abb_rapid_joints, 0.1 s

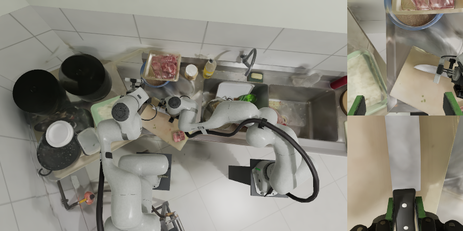R joints 36 53 33 -85 -33 128 11, 338 245 35, 1 1 -100, 94 -33 1, 27. L joints 4 -63 6 -160 2 125 11, 345 437 394, 46 0 -89, -2 -100 -1, 90. Camera 17 229 1473, 22 1 -98, 6 -100 0
T_ROB_R: MoveAbsJ [36.2,52.6,32.7,-84.8,-33.3,128.0,10.6], vmax, fine, tool0;
T_ROB_R: g_MoveTo 27.0;
T_ROB_L: MoveAbsJ [4.0,-62.6,6.4,-160.1,2.1,124.7,10.9], vmax, fine, tool0;
T_ROB_L: g_MoveTo 90.4;

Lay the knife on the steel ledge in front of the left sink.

T_ROB_R: MoveAbsJ [28.2,41.1,37.3,-100.0,-31.2,130.3,8.8], vmax, fine, tool0;
T_ROB_R: g_MoveTo 0.0;
T_ROB_L: MoveAbsJ [-1.1,-59.7,4.0,-159.9,3.1,120.2,16.2], vmax, fine, tool0;
